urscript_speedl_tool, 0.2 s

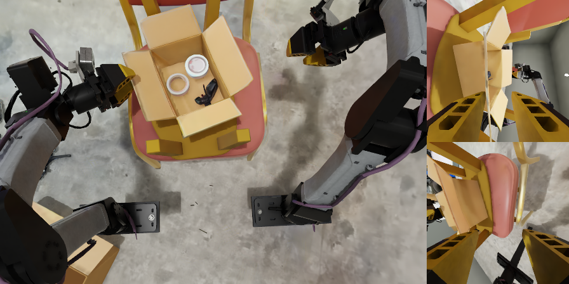R 223 570 323, -62 79 -1, 79 62 6, 70. L -180 552 250, 81 28 52, 24 -96 14, 39. Camera 1170, 2 98 19, 100 -2 0

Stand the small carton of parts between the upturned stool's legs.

speedl(in_tool([0.000, 0.000, 0.000, 0.00, 0.00, 0.00]), a=5) # right
rq_move(66) # right
speedl(in_tool([-0.014, 0.068, -0.073, 0.15, 0.00, -0.01]), a=5) # left
rq_move(147) # left
